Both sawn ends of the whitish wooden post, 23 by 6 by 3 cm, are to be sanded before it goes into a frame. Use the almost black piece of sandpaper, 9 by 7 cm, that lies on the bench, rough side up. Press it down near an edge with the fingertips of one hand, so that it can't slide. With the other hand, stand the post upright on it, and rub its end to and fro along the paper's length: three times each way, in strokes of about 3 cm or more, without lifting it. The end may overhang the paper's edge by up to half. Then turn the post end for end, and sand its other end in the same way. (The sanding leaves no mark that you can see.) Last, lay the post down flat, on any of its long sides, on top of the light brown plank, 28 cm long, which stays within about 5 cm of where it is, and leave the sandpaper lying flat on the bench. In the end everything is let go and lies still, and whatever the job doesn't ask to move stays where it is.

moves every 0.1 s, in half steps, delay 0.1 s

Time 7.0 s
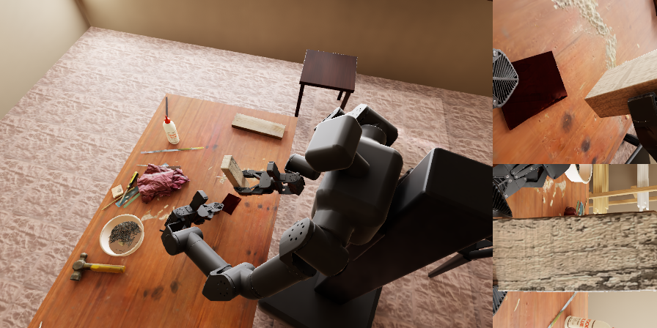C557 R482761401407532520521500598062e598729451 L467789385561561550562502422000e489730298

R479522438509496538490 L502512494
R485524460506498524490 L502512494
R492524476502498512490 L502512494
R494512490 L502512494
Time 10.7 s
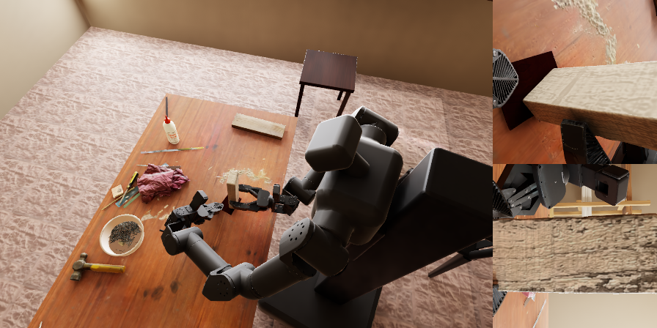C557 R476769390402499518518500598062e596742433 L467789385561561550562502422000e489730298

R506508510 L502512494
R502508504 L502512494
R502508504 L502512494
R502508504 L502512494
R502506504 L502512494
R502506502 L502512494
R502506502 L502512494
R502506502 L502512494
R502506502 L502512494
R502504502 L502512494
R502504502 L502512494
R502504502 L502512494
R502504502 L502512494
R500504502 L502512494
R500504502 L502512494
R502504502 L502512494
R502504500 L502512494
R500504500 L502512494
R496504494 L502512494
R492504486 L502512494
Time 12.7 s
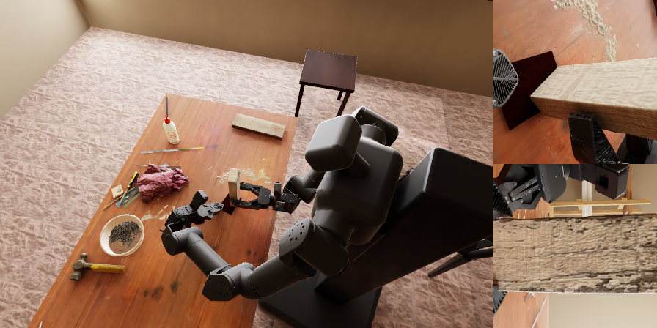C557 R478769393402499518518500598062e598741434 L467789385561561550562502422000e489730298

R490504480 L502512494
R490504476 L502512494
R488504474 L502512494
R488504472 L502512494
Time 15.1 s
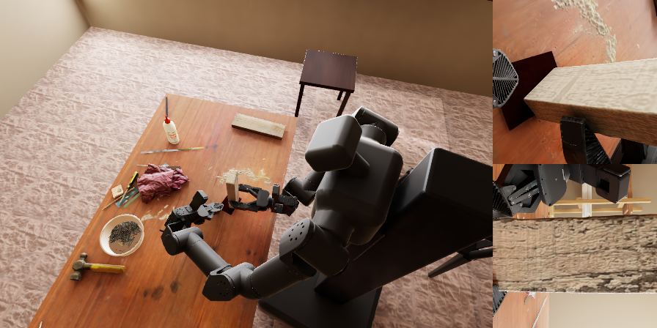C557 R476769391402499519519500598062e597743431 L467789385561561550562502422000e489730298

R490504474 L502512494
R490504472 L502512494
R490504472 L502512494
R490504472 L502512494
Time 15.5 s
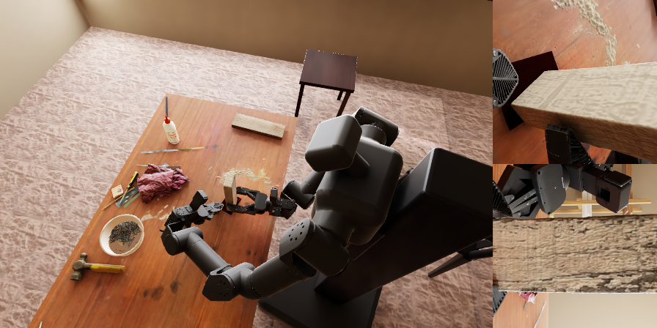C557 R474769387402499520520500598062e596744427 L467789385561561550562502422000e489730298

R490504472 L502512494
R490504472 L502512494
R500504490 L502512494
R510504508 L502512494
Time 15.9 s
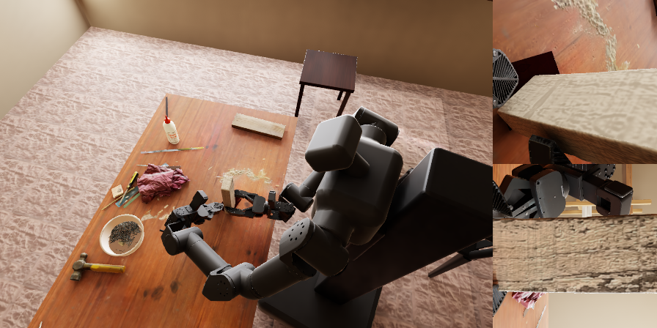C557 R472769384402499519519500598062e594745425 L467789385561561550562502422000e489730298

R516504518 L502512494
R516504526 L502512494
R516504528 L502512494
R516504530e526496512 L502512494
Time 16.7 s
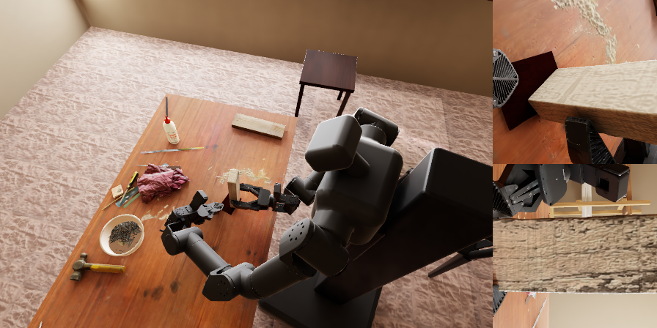C557 R478769392402499518518500598062e601743430 L467789385561561550562502422000e489730298

R490506484 L502512494
R488504478 L502512494
R488504474 L502512494
R490506474 L502512494
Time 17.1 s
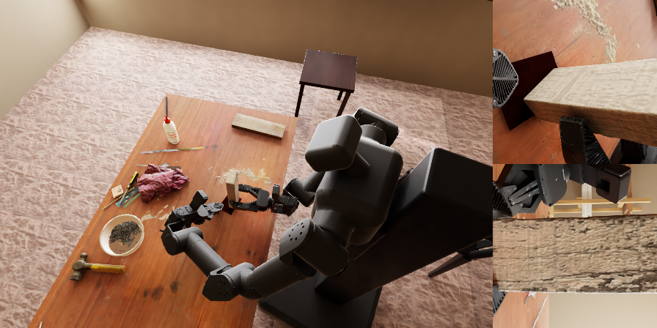C557 R476769391402499519519500598062e600744429 L467789385561561550562502422000e489730298

R490506474 L502512494
R490504472 L502512494
R490506470 L502512494
R490506470 L502512494
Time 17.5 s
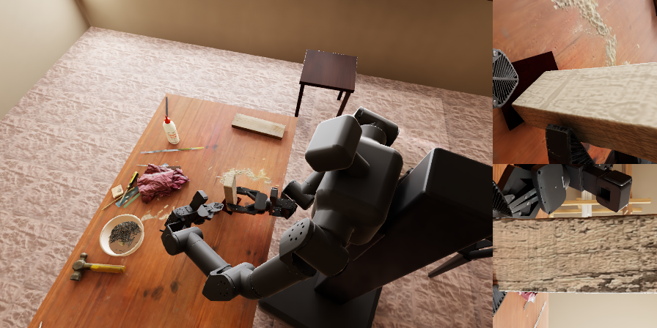C557 R474769388402499520520500598062e598745426 L467789385561561550562502422000e489730298

R490506472 L502512494
R490506472 L502512494
R494506478 L502512494
R498506484 L502512494
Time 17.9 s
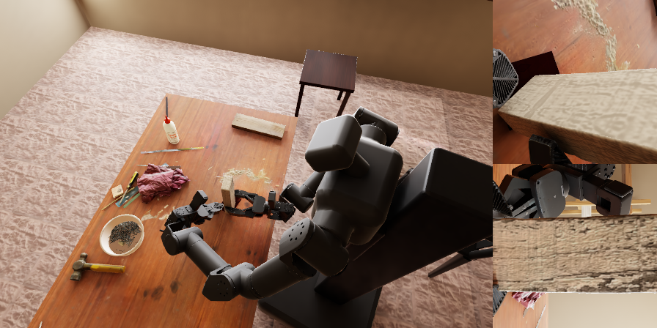C557 R472769384402499520520500598062e595746423 L467789385561561550562502422000e489730298

R500506488 L502512494
R500506488 L502512494
R500506488 L502512494
R500506488 L502512494
R500506490 L502512494
R500506490 L502512494
R500506488e506504490 L502512494
R500506488e506504490 L502512494
R500506490 L502512494
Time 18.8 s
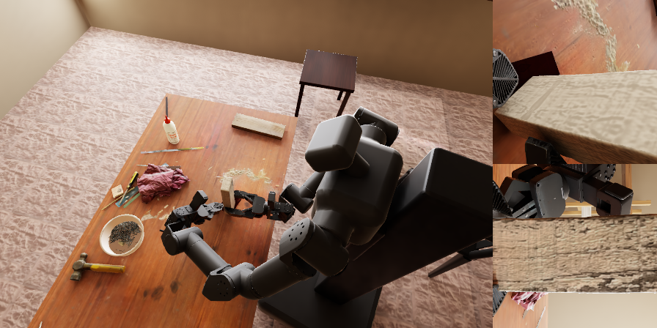C557 R472769384402499519519500598062e596746423 L467789385561561550563502422000e489730298

R500506490 L502512494
R500506490 L502512494
R508506500 L502512494
R514506512 L502512494
R518506522 L502512494
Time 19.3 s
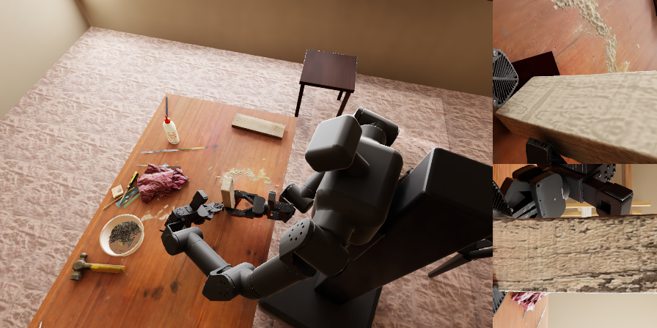C557 R472769384402499519519500598062e597746423 L467789385561561550563502422000e489730298

R518506528 L502512494
R512486518 L502512494
R506468508500498498490 L502512494
R516434496520480500490 L502512494
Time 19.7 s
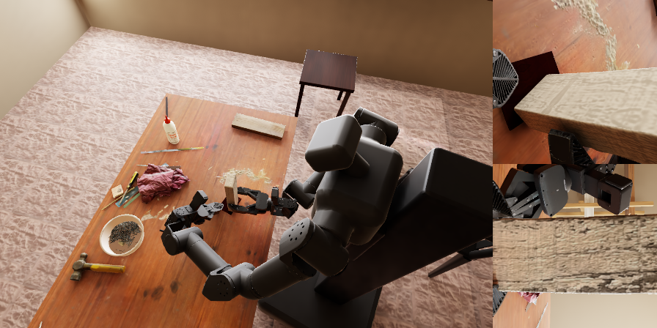C557 R476769388402502518518499598062e600743429 L467789385561561550563502422000e489730298

R524402490540464501490 L502512494
R520402494566468505490e525444590 L502512494
R514414494584476507490e511452566 L502512494
R508434494590488507490 L502512494
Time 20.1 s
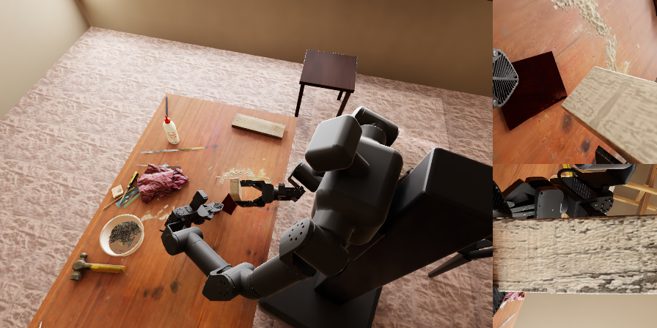C557 R481758387400503499498460592062e604735444 L467789385561561550563502422000e489730298

R500434496594494511490 L502512494
R496444488594496511490 L502512494
R494448488594496511490 L502512494
R496456484594496509490e414488507 L502512494
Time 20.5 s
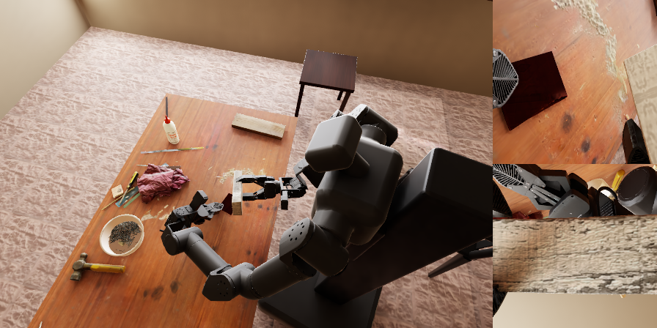C557 R482751389400503498497409541062e597730450 L467789385561561550563502422000e489730298

R496456482594496509490e388478506 L502512494
R498468482596498506490 L502512494
R496470484602496506490 L502512494
R496470484610494508490e444464511 L502512494
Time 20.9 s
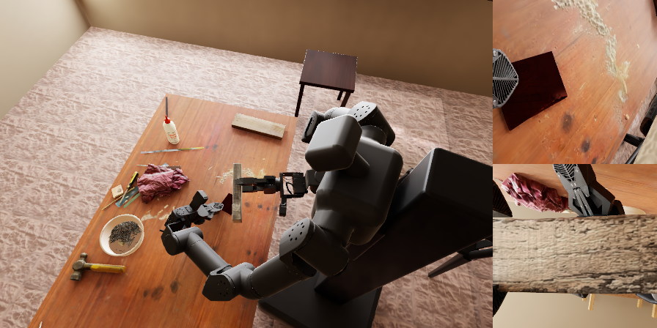C557 R481748389400503500497402479062e579726451 L467789385561561550563502422000e489730298

R500474494628500508490e496466530 L502512494
R498486506646510506490e507464534 L502512494
R490490528656524506490e497460534 L502512494
R477490546646534506490e474464518 L502512494
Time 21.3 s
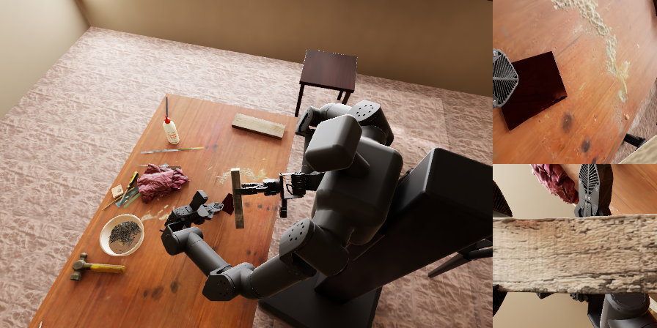C557 R481747383400506496499431427062e573721453 L467789385561561550563502422000e489730298

R467480547622538506490e456474501 L502512494
R466478525580532503490 L502512494
R472486500544526501490 L502512494
R482498488518514502490e489528468 L502512494
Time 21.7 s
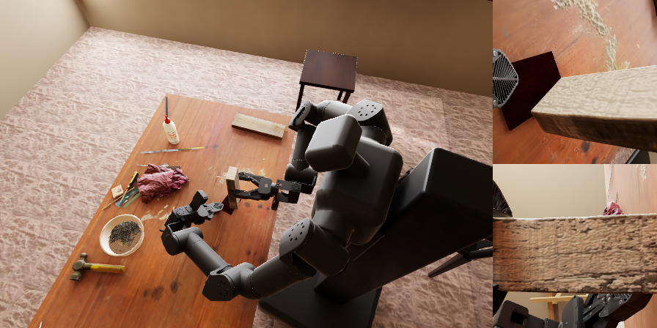C557 R477749392403502523477496403062e568718454 L467789385561561550563502422000e489730298

R490506488e516534480 L502512494
R498512496 L502512494
R498508498 L502512494
R496504494 L502512494
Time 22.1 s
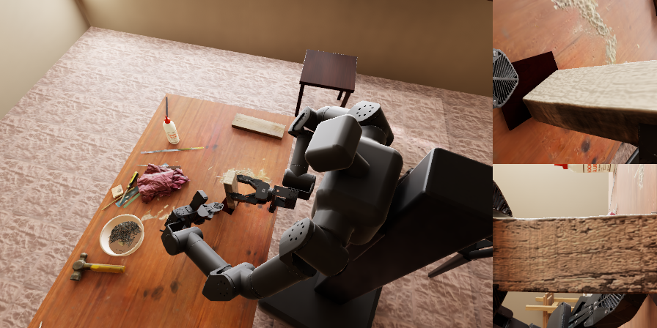C557 R475753391404501527473501404062e568723449 L467789385561561550563502422000e489730298

R496504492e518520488 L502512494
R500510492e522524488 L502512494
R504516496 L502512494
R502514494 L502512494
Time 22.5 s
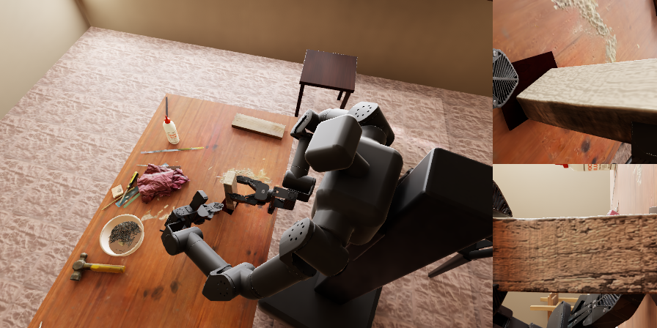C557 R475753391404499527473499404062e571725448 L467789385561561550563502422000e489730298

R502512494 L502512494
R504512494 L502512494
R504512492 L502512494
R504512492 L502512494
R504512492 L502512494
R504512492 L502512494
R504512492 L502512494
R504512492 L502512494
R504512492 L502512494
R504512492 L502512494
R504512492 L502512494
R504512492 L502512494
R500508482 L502512494
R496504472 L502512494
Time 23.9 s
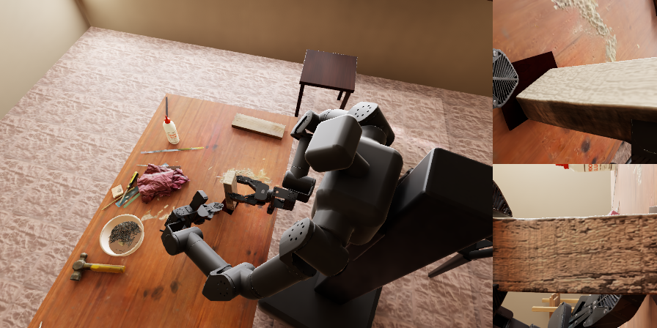C557 R475753391404498527473499404062e571726448 L467789385561561550563502422000e489730298

R493506468 L502512494
R494506472e504520478 L502512494
R494506474e508522480 L502512494
R494508476 L502512494
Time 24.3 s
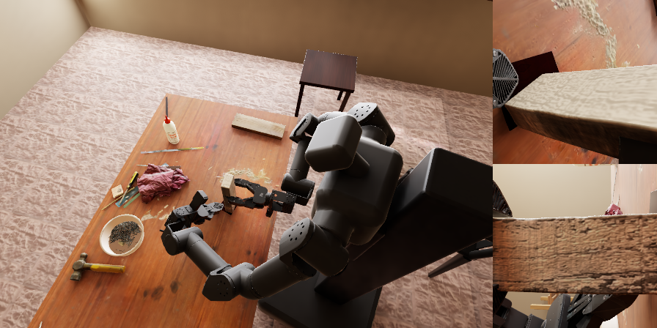C557 R473753387404499527473500404062e570728445 L467789385561561550563502422000e489730298

R500506490 L502512494
R510506504 L502512494
R516506518 L502512494
R518506526e532502515 L502512494
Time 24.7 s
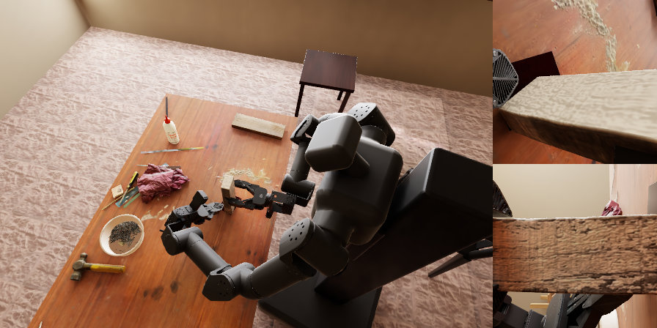C557 R473753386404499527473499404062e571729445 L467789385561561550563502422000e489730298

R518506528e536502517 L502512494
R520506530 L502512494
R518504530 L502512494
R518504530 L502512494
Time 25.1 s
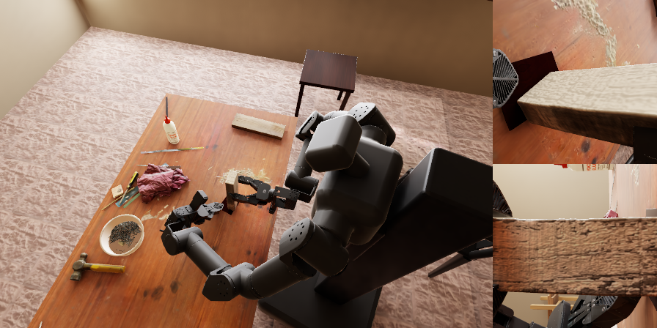C557 R477753392404499526474499404062e577728448 L467789385561561550563502422000e489730298

R508504512 L502512494
R496504494 L502512494
R492504484 L502512494
R490504480 L502512494
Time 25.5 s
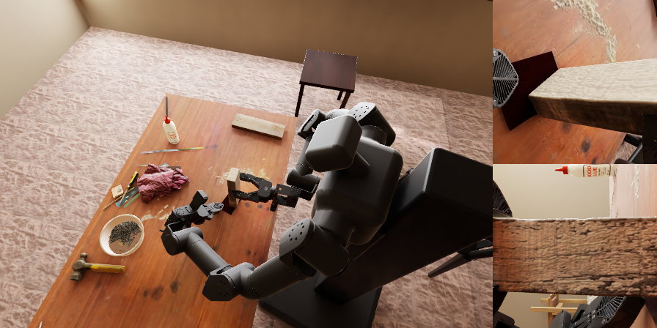C557 R478753394404499527473499404062e578728450 L467789385561561550563502422000e489730298

R492506478 L502512494
R492506476e498516480 L502512494
R492506476e498516480 L502512494
R492506476 L502512494
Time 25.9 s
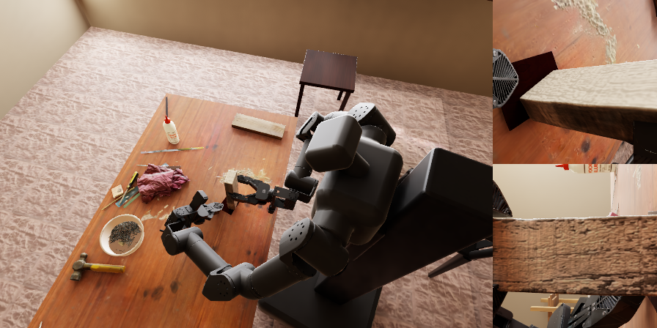C557 R475753391404499528472500404062e577729447 L467789385561561550563502422000e489730298

R492506476 L502512494
R494506476 L502512494
R494506476 L502512494
R492506474 L502512494
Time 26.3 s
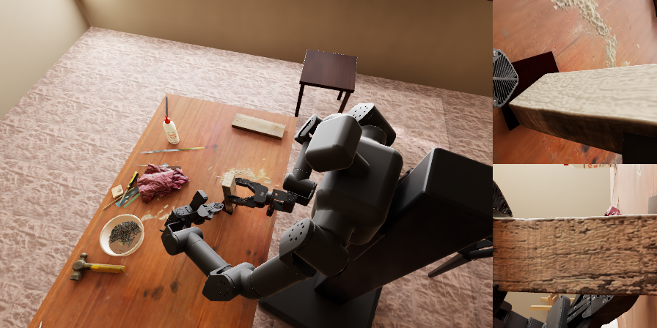C557 R474753388404499528472500404062e575731444 L467789385561561550563502422000e489730298

R492506474 L502512494
R492506476 L502512494
R504506494 L502512494
R514506512e522502508 L502512494
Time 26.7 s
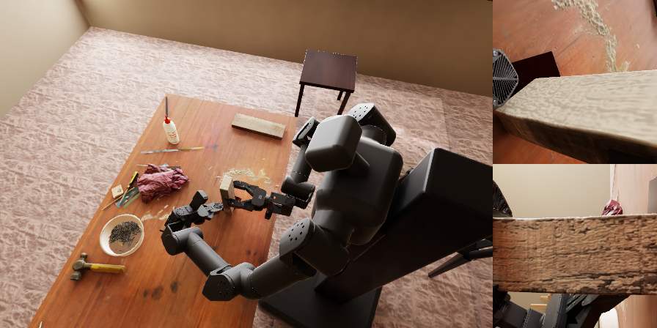C557 R472753385404499527473500404062e574732442 L467789385561561550563502422000e489730298

R518506524e530500516 L502512494
R518506530 L502512494
R518506530 L502512494
R518506530 L502512494
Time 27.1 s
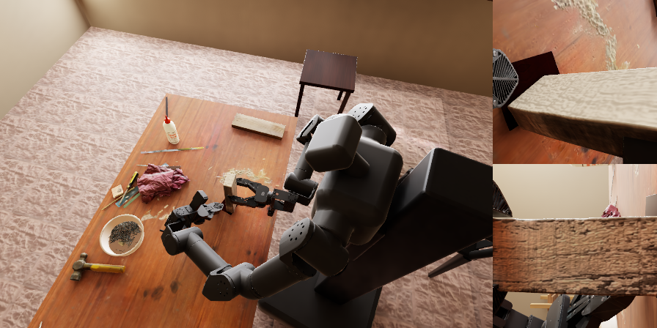C557 R475754389404499526474499404062e578731445 L467789385561561550563502422000e489730298

R518506528 L502512494
R518504528 L502512494
R508504512 L502512494
R498506494 L502512494
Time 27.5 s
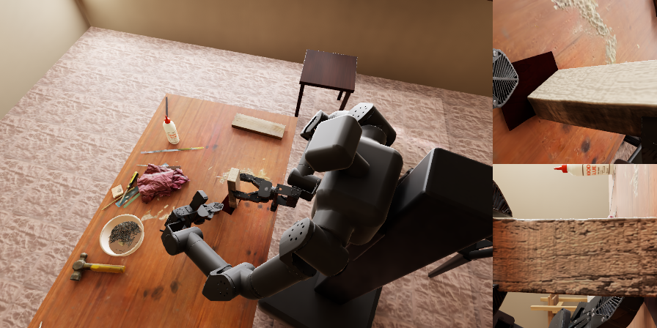C557 R478754394404499526474499404062e582729449 L467789385561561550563502422000e489730298

R492506484 L502512494
R490506480 L502512494
R492506478 L502512494
R492506478 L502512494
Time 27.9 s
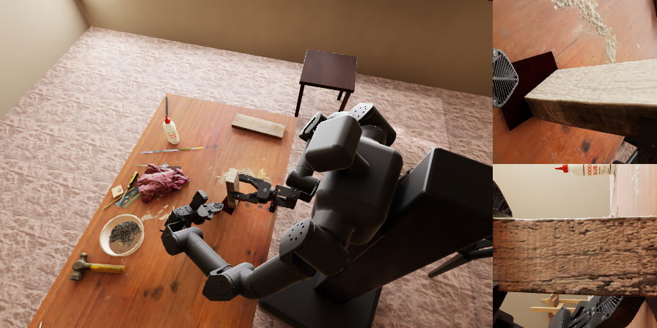C557 R477754392404499527473499404062e580730448 L467789385561561550563502422000e489730298

R492506476 L502512494
R492506476 L502512494
R492506476 L502512494
R492506476 L502512494
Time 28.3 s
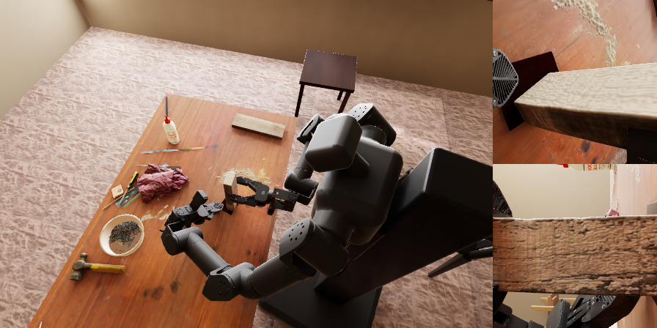C557 R475754389404499527473500404062e578731445 L467789385561561550563502422000e489730298

R492506476 L502512494
R492506476 L502512494
R492508476 L502512494
R494506476 L502512494
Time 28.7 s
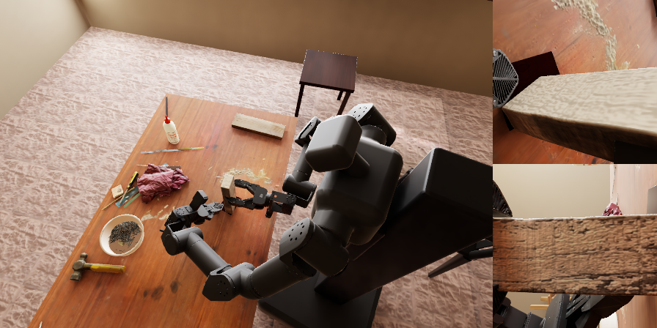C557 R473754386404499527473500404062e576732443 L467789385561561550563502422000e489730298

R504506494 L502512494
R514506512 L502512494
R518506524 L502512494
R518506528 L502512494
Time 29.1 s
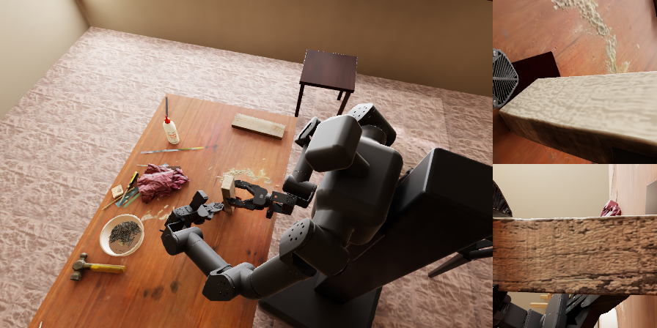C557 R473754386404499526474499404062e577732443 L467789385561561550563502422000e489730298

R518506530e528496516 L502512494
R518506530e528496516 L502512494
R518506530 L502512494
R518506530 L502512494
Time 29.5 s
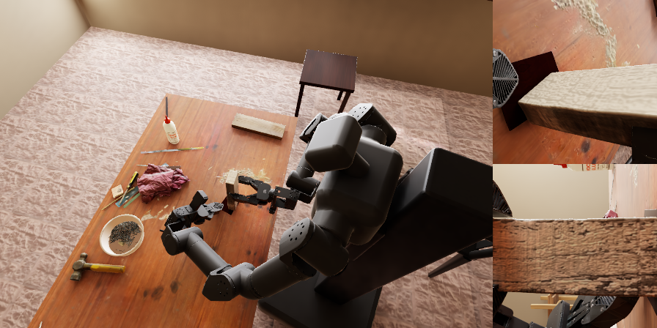C557 R477754392403499526474499403062e581731447 L467789385561561550563502422000e489730298

R508506512 L502512494
R498506494 L502512494
R492506484 L502512494
R490506480 L502512494
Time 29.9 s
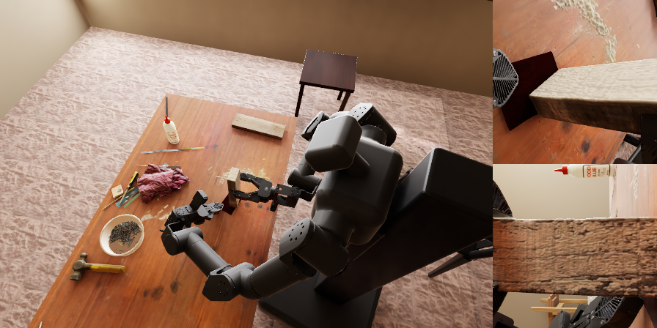C557 R478754394404499527473499404062e583730448 L467789385561561550563502422000e489730298

R492506476 L502512494
R492506476 L502512494
R492506476 L502512494
R492506476 L502512494
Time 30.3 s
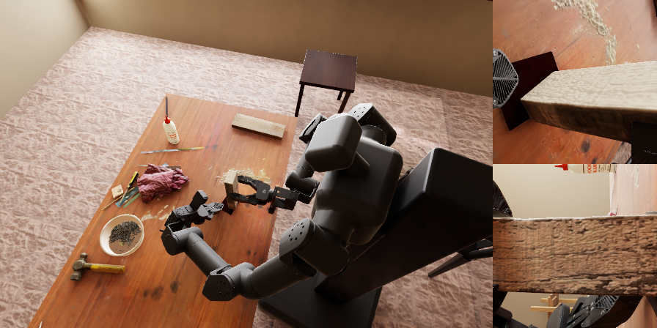C557 R476754391404499527473500404062e580731446 L467789385561561550563502422000e489730298

R492506476 L502512494
R492508476 L502512494
R492508476 L502512494
R494508476 L502512494
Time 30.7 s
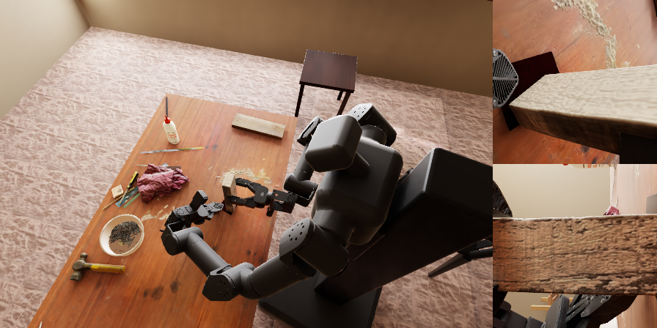C557 R474754388404499527473500404062e578733443 L467789385561561550563502422000e489730298

R494508476 L502512494
R492506476 L502512494
R496508484 L502512494
R500506490 L502512494
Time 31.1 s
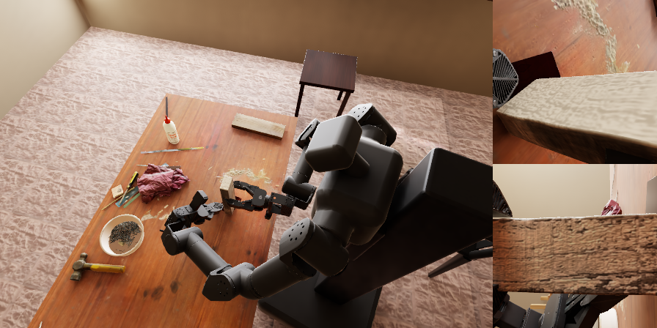C557 R472754385404499527473500404062e576734441 L467789385561561550563502422000e489730298

R502506492 L502512494
R502506492 L502512494
R502506494 L502512494
R502506494 L502512494
R502506492 L502512494
R502506492 L502512494
R502506494 L502512494
R502506494 L502512494
R502506492 L502512494
R502506492 L502512494
R502506494 L502512494
R508506504 L502512494
R514506516 L502512494
R520506524 L502512494
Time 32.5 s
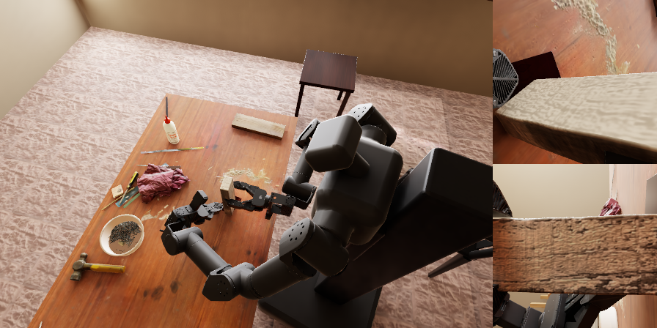C557 R473754385404499527473499404062e577733442 L467789385561561550563502422000e489730298

R518506528 L502512494
R512492524502502496490 L502512494
R508480520 L502512494e492492490
R511468548496502484490 L502512494e492490490
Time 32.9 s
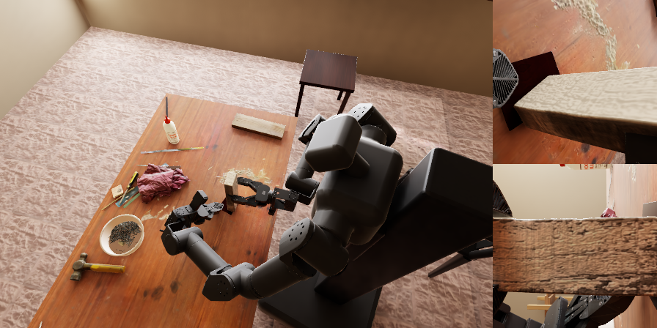C557 R476754390404502527473500404062e581730447 L467789386561561551563502422000e489730298

R515460576492500474490 L502512492
R520462604492500470490 L500502496
R520468616489502468490 L498494498
R520476624489502466490e571402569 L498484496
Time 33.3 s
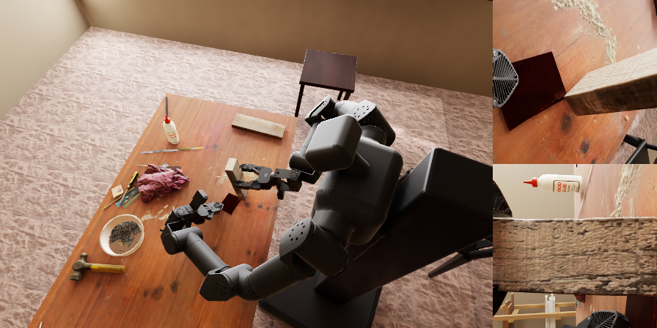C557 R481754407408528527472499404062e589717460 L467789386561561550563501422000e488729296

R520478622489502466490e573400555 L498478496
R520484626491502468490 L496460484
R516488624491500468490 L496446472e489478450
R516494628493502466490 L491438456e489470438
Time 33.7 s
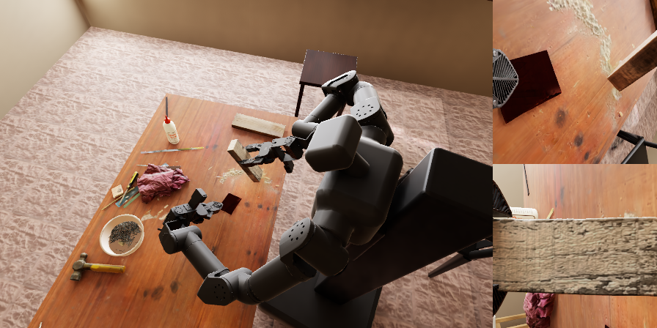C557 R488757431421557522471497404062e603698471 L467783383561562550563500422000e487727292

R514494632493502466490 L491440444
R514500630491502466490 L491448450
R512504632493502466490 L493460458
R512510628493502464490 L496474472
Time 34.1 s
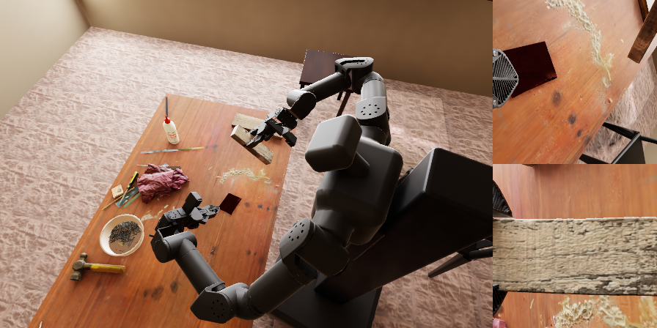C557 R495762456442580516470497405062e606686474 L465771373561562550563500422000e485722281

R512514624491502464490 L498484480
R512518620489502464490e414508501 L500492492e492480484
R514524622489502462490e392506494 Le490480488
R512530612489502464490
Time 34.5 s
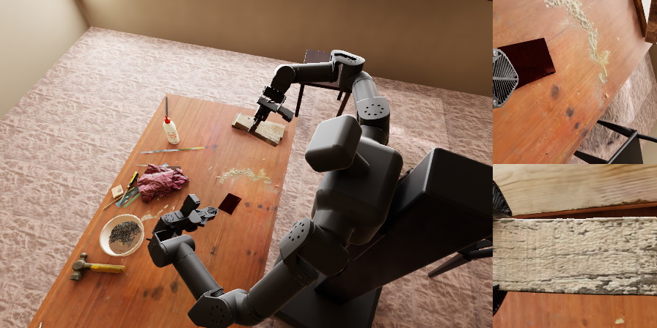C557 R501768482468594509468499405062e593684474 L464768370561562550563501422000e485719277

R514532610491502464490
R509532588494502470490
R509530572494500474490e359482442
R507524548498500482490
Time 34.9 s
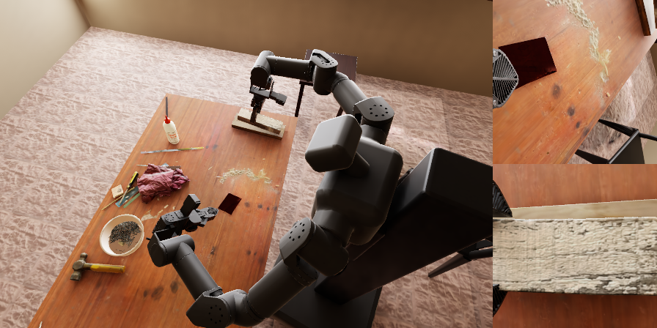C557 R505777501490599501467497406062e568683469 L464768370561562549563500422000e484718277

R505518536504500488490e429504457 Le494486494
R500508516504500494490 Le494488494
R500498504 L500502496
R498492502
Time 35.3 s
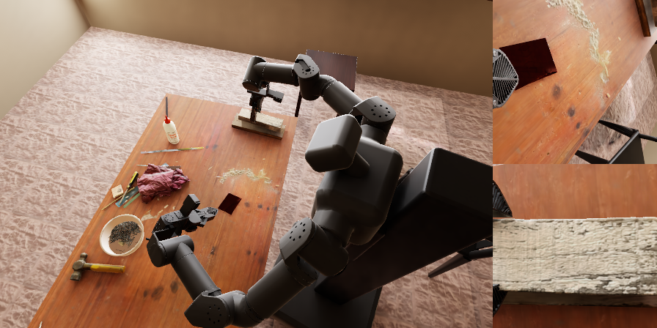C557 R506781506497600500466499406062e555683462 L464768370561562550563501422000e483717277

R496492500
R496494498
R496494498
R496496500
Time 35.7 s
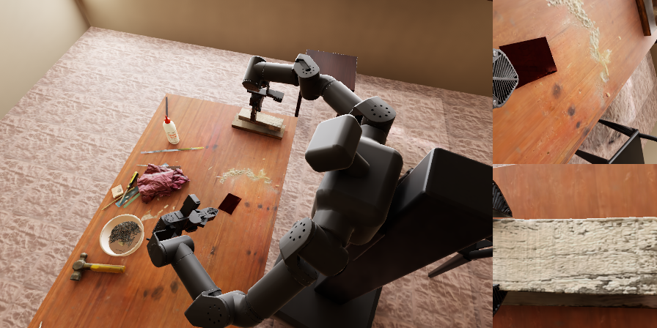C557 R506781506497600501466499406062e555683462 L464768370561562550563500422000e483717276

hold
hold
hold
hold
